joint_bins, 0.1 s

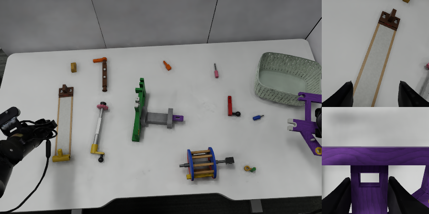R joints -18 89 -55 -17 50 93, 276 -447 129, 11 -25 -96, -97 19 -16, 34. L joints 18 71 -32 -28 17 13, 304 357 147, 63 4 -78, 36 -90 25, 43. Camera 14 11 861, 43 0 -90, -4 -100 -2

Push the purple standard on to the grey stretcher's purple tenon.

137 128 128 137 118 126 0 116 129 128 126 108 134 108
